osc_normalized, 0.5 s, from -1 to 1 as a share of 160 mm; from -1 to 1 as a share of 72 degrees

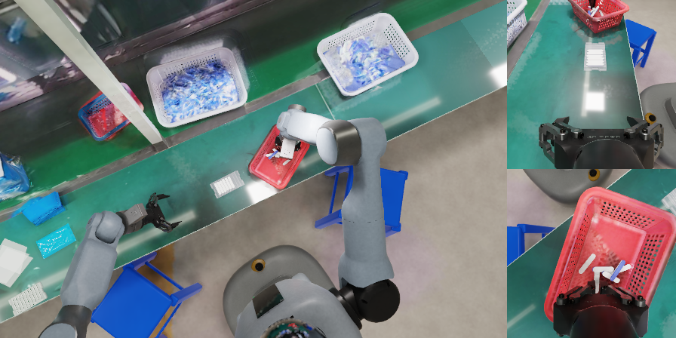R 464 -345 31, 1 0 -100, 73 69 0, 8. L 499 123 50, -5 -57 -82, -100 9 0, 103. Camera 229 -44 1303, 19 -12 -98, -55 -84 0

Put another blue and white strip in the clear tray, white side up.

[0.023, 0.396, 0.300, 0.003, 0.005, 0.234, 0.96, 0.000, 0.000, 0.000, 0.000, 0.000, 0.000, -1.00]
